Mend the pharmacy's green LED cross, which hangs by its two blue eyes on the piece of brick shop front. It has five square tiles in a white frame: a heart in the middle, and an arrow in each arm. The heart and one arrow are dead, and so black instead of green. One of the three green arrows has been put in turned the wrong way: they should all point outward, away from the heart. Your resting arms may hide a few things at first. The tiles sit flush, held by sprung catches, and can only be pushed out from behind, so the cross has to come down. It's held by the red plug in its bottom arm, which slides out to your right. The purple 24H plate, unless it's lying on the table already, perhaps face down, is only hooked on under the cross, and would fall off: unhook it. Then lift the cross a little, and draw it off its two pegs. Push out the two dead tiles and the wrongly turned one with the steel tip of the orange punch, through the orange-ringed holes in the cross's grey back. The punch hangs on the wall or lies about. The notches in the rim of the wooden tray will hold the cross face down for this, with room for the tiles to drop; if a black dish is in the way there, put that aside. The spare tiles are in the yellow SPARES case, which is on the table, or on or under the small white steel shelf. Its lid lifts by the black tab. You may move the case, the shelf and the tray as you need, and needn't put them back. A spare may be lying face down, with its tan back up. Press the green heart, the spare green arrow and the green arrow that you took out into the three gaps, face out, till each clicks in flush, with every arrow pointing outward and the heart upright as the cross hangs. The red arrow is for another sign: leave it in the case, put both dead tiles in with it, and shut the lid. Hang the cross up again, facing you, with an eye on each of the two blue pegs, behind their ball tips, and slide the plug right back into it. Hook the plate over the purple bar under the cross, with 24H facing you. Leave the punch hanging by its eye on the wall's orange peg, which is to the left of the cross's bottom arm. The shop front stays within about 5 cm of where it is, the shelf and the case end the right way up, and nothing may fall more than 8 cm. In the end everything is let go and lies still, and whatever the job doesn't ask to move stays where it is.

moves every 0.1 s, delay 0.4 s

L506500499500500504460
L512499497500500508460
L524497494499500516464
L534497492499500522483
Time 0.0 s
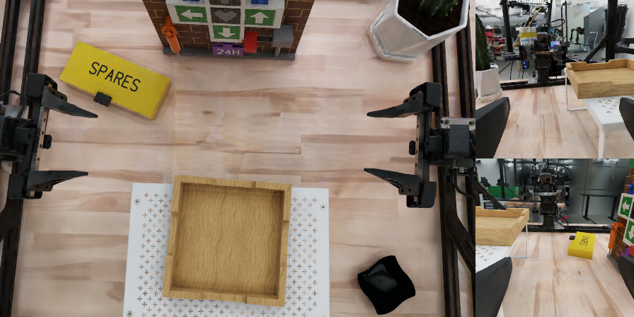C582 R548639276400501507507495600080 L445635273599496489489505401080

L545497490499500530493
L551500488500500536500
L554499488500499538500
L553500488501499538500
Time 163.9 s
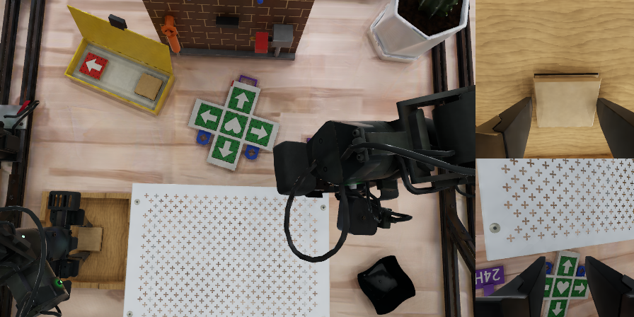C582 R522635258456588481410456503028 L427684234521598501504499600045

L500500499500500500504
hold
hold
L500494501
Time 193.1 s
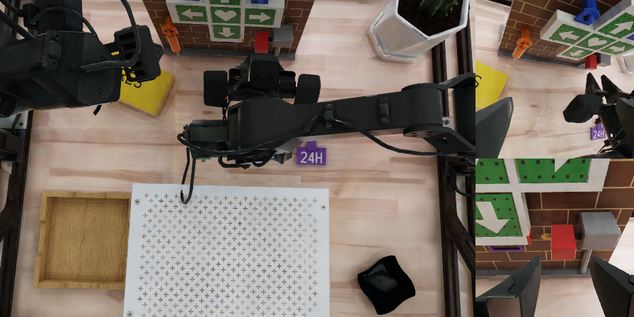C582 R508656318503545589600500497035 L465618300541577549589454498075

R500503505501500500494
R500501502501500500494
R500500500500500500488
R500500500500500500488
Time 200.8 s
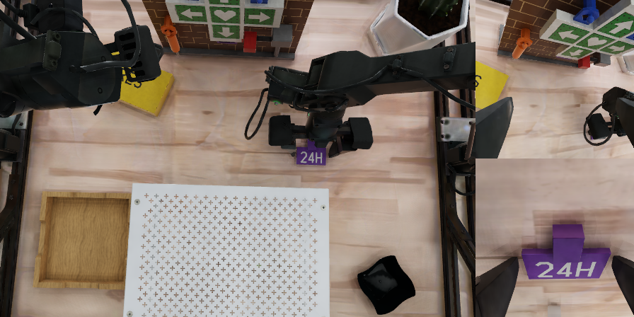C582 R536686276499592461600500498067 L465618300541577549589454498075

R501501501500501500494
R500500501501500500494
R500500500500500500494
R500500500500500500504
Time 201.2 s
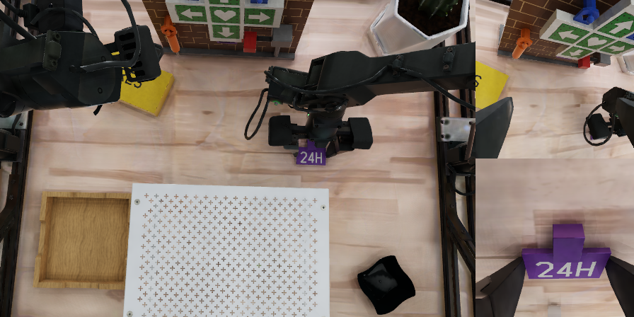C582 R536686276499592461600501498059 L465618300541577549589454498075

hold
hold
R501494500
R500488499
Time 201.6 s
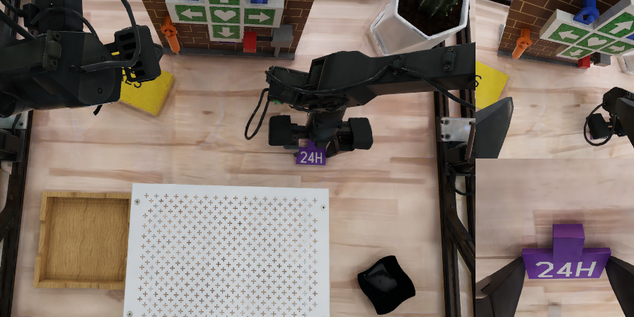C582 R536686276498592461600501497059 L465618300541577549589454498075

R495476504505500500500
R493468508510499499500
R483470519523499496500
R474475527533499495500
R462483536539499496500
R455490539540499497500
R450496542540500499500
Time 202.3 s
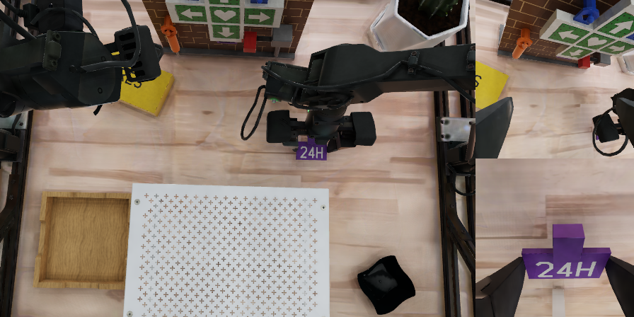C582 R533676279503597474600497499059 L465618300541577549589454498075

R448498543540500500500
R450499543540500502500
R451497543540500504500
R459493540538500505500
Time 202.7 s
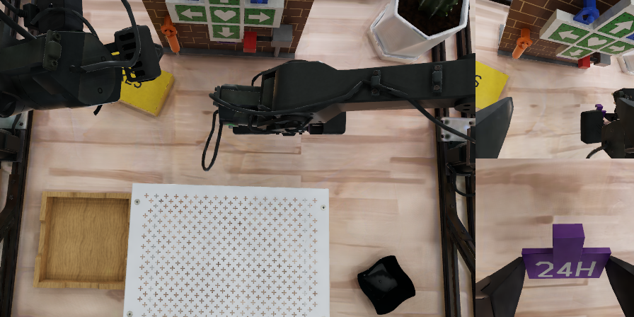C582 R517672295509595529600491498059 L465618300541577549589454498075

R466489537535500506500
R479490525525499504500
R488491516516499503500
R496495507507500502500
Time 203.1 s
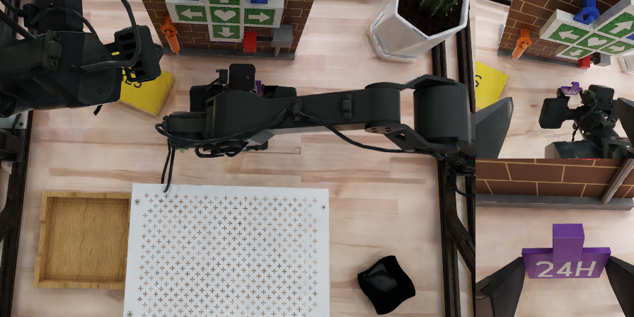C582 R498673312506566575600495496059 L465618300541577549589454498075

R499498503
hold
hold
hold
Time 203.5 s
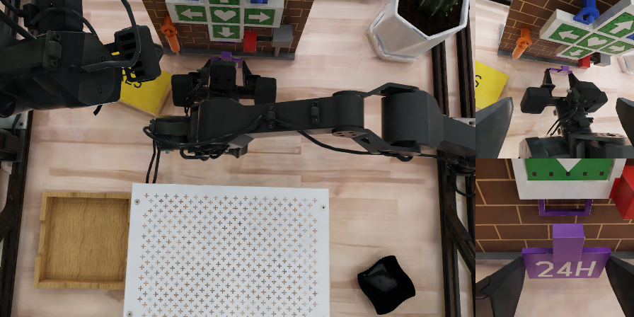C582 R492670320502545589600501497059 L465618300541577549589454498075

hold
hold
hold
hold
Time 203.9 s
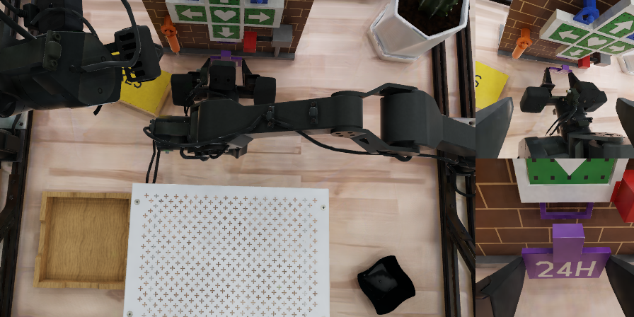C582 R492670320503545589600500497059 L465618300541577549589454498075

hold
R500499503
R501499507
R502500510
R502499511
R501500510
R500499509
R501501507
R501500506
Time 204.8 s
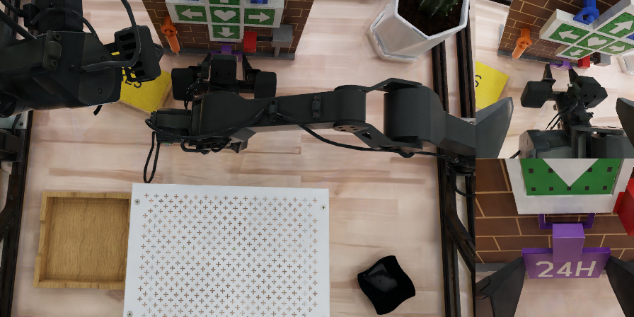C582 R493670324503545589600501497059 L465618300541577549589454498075

R500500504
hold
R500503500
R500505500
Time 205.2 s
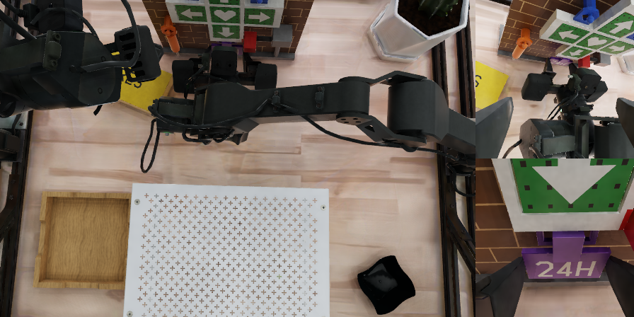C582 R493670327502545589600501497059 L465618300541577549589454498075

R500506500
R500508500
R501505500
R501502500
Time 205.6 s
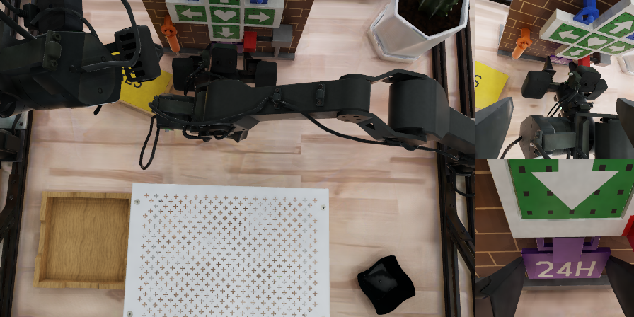C582 R493670327502545589600501497059 L465618300541577549589454498075

hold
hold
hold
R500500500500500499516
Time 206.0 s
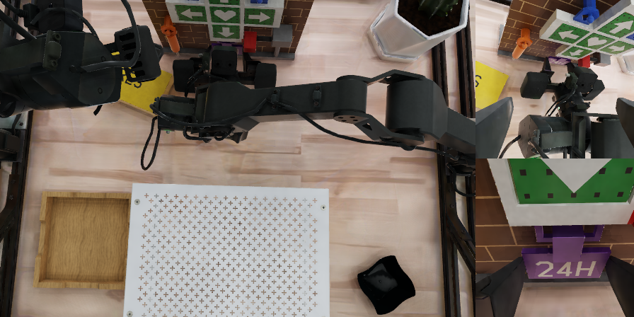C582 R493672327503545589600501497059 L465618300541577549589454498075

R500500500500500499516
R500500500500500500512
hold
hold
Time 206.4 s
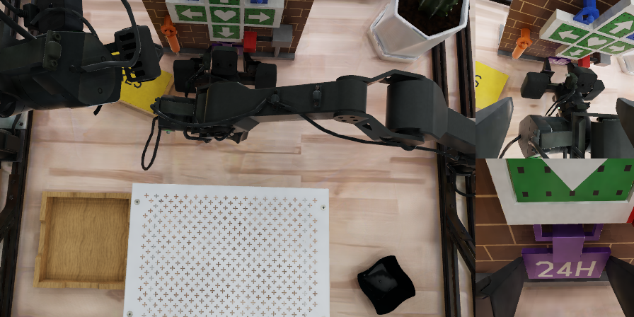C582 R493672327503545589600501497062 L465618300541577549589454498075

hold
hold
R500497494
R500495489
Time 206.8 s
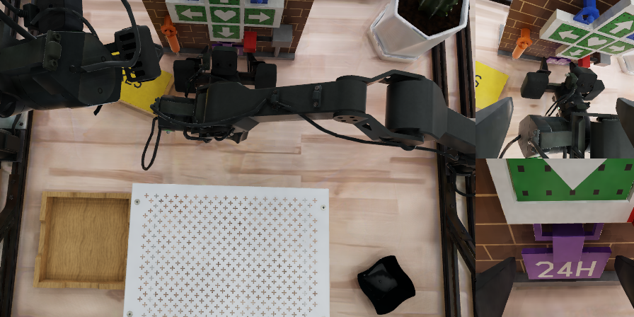C582 R493672327503545589600500497074 L465618300541577549589454498075

R499489478
R500485471499500501500
R506482469493500506500
R514480471487500510500
R526474473481499516500
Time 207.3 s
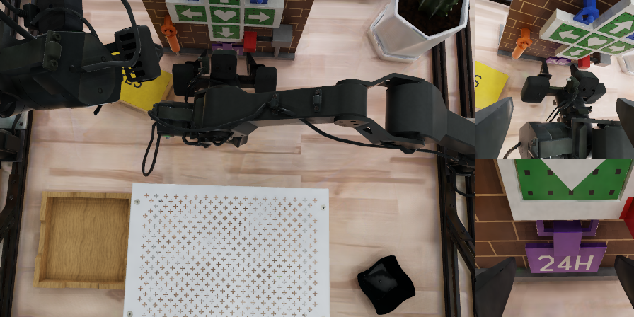C582 R493670323503545589600500497074 L465618300541577549589454498075

R535468470477498519500
R542466471475496520500
R545465475476494520500
R548465477478493519500
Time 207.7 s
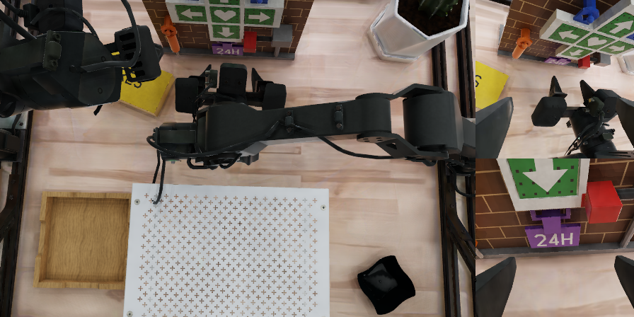C582 R498661311497558582599512496074 L465618300541577549589454498075

R547465477478491519500
R542467479481491517500
R535473482484491514500
R523481487489494510500
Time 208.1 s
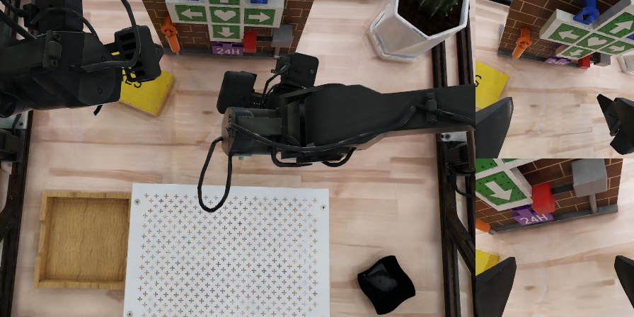C582 R515646300472576558592538494074 L465618300541577549589454498075

R515488491493496507500
R507495496497498503500
R503499499
hold
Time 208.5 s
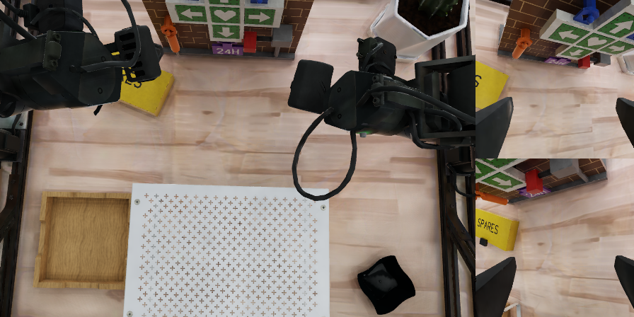C582 R528634292450579536583555492074 L465618300541577549589454498075

hold
hold
hold
hold
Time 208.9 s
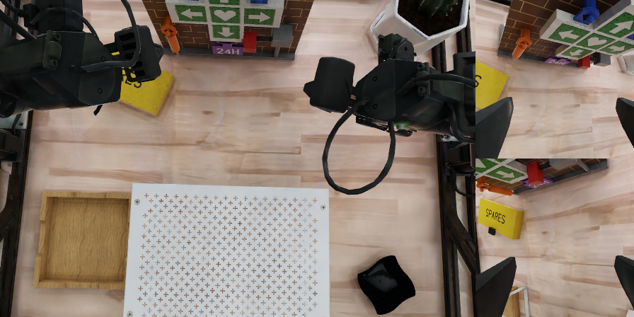C582 R530633291448579533582557492074 L465618300541577549589454498075

hold
hold
hold
hold
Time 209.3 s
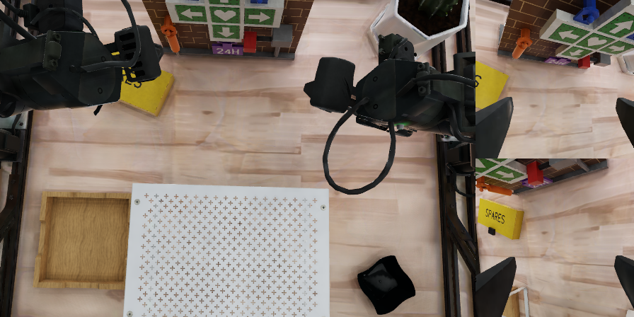C582 R530633291448579533582557492074 L465618300541577549589454498075

hold
hold
hold
hold
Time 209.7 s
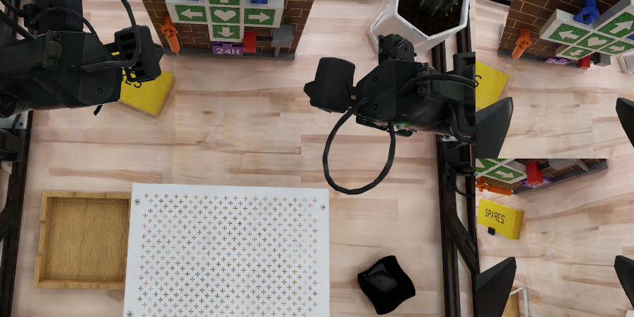C582 R530633291448579533582557492074 L465618300541577549589454498075

hold
hold
hold
hold
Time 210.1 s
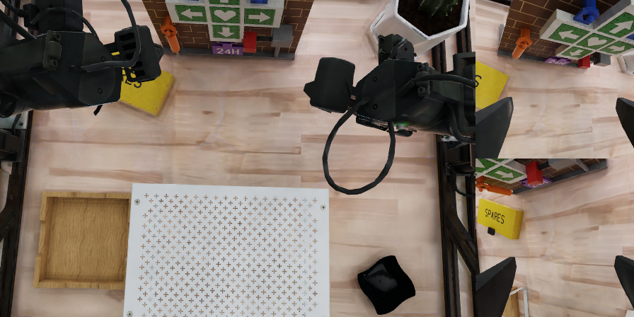C582 R530633291448579533582557492074 L465618300541577549589454498075

done
